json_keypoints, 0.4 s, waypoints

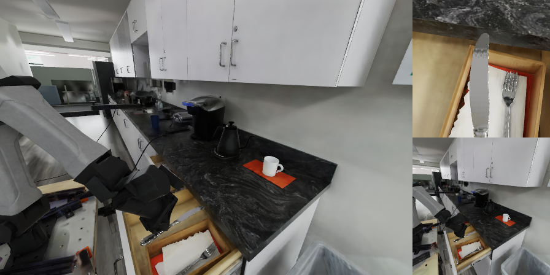R 316 -142 248, 65 13 -75, 19 -98 0, 4. Camera 230 -480 664, 51 78 -36, 84 -54 3
{"arm": {"points": [238.5, -156.8, 338.3, 313.6, -129.8, 247.9, 318.3, -153.6, 247.9]}}

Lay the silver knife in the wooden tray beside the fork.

{"arm": {"points": [258.3, -163.5, 243.4, 331.9, -135.5, 152.3, 336.5, -155.0, 152.2]}}
